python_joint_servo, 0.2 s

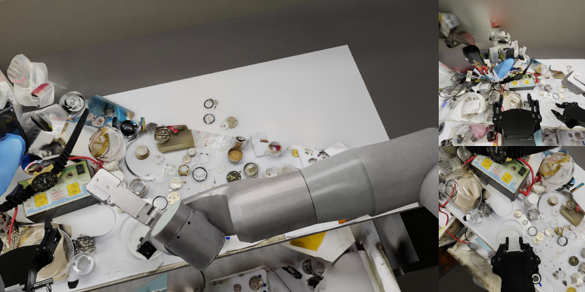R joints 63 0 -90 -77 118 33 -62, 415 136 27, 35 21 -91, 50 -86 -1, 30. L joints 10 39 -10 -124 -50 58 12, 460 311 159, 81 -10 -58, -14 -99 -2, 70. Camera 194 105 847, 36 -18 -92, -45 -90 0
right.servo_j([1.093, 0.008, -1.579, -1.350, 2.056, 0.578, -1.081])
right.gripper.move(0.030)
left.servo_j([0.181, 0.685, -0.180, -2.172, -0.877, 1.007, 0.201])
left.gripper.move(0.070)

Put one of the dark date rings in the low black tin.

right.servo_j([1.099, 0.001, -1.580, -1.345, 2.061, 0.584, -1.089])
right.gripper.move(0.031)
